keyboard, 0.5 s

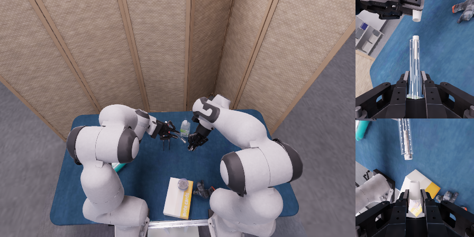R 70 991 477, -46 76 -46, 80 58 16, 18. L -21 1027 580, 84 52 -11, -48 64 -60, 17. Camera 1205, -1 83 56, 100 1 0

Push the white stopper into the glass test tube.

R> a12 f8 w19 j1 x18 L> x17
